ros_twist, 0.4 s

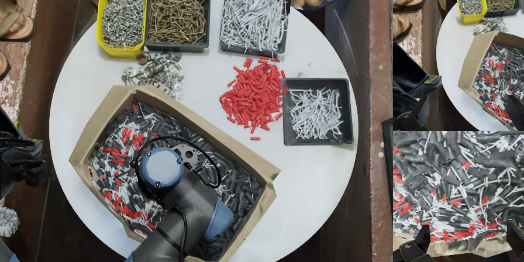R 372 71 186, -1 13 -99, -70 -71 -8, 88. L 378 300 424, 48 -3 -88, -4 -100 1, 88. Camera 233 -46 1350, 24 3 -97, 11 -99 0

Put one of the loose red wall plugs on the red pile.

right_twist: {linear: {x: -0.072, y: 0.086, z: -0.077}, angular: {x: -0.08, y: 0.15, z: -0.23}}
right_gripper: {position: 0.088}
left_twist: {linear: {x: 0.000, y: 0.000, z: 0.000}, angular: {x: 0.00, y: 0.00, z: 0.00}}
left_gripper: {position: 0.088}
